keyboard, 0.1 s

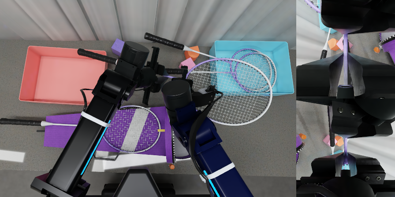R 119 584 161, 13 69 71, 4 -72 69, 7. L 78 593 176, 68 70 25, -18 48 -86, 8. Camera 897, 3 98 17, 100 -3 0

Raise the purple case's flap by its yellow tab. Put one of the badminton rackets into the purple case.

R> x7 L> a2 r1 s1 z24
